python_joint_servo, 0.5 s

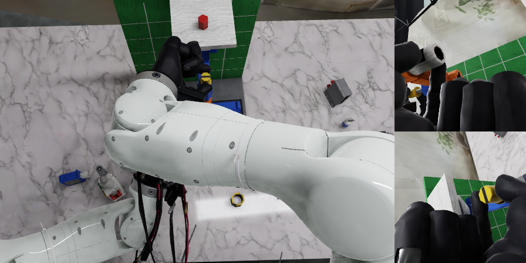R joints 40 -91 -35 -93 -10 26 66, 491 -43 402, -1 -65 -76, -100 -1 2, 14, tips -10 -141 194, 1 -155 181, -30 -137 94, -13 -136 82, 2 -128 80. L joints 56 -54 -2 -96 -8 -17 63, 401 -44 271, 0 -95 32, 100 1 2, 21, tips -29 151 184, -20 170 179, -29 139 86, -18 136 76, 1 130 70. Camera 165 -24 1124, 29 0 -96, -2 -100 0
right.servo_j([0.702, -1.596, -0.614, -1.622, -0.166, 0.460, 1.145])
right.gripper.move(0.014)
right.move_thumb(-0.010, -0.141, 0.194)
right.move_index(0.001, -0.155, 0.181)
right.move_middle(-0.030, -0.137, 0.094)
right.move_ring(-0.013, -0.136, 0.082)
right.move_little(0.002, -0.128, 0.080)
left.servo_j([0.971, -0.951, -0.034, -1.668, -0.142, -0.304, 1.107])
left.gripper.move(0.021)
left.move_thumb(-0.029, 0.151, 0.184)
left.move_index(-0.020, 0.170, 0.179)
left.move_middle(-0.029, 0.139, 0.086)
left.move_ring(-0.018, 0.136, 0.076)
left.move_little(0.001, 0.130, 0.070)

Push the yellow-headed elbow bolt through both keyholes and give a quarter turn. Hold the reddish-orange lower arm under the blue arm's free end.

right.servo_j([0.678, -1.607, -0.629, -1.625, -0.176, 0.485, 1.134])
right.gripper.move(0.000)
right.move_index(0.000, -0.156, 0.182)
left.servo_j([0.970, -0.951, -0.035, -1.668, -0.142, -0.304, 1.107])
left.gripper.move(0.000)
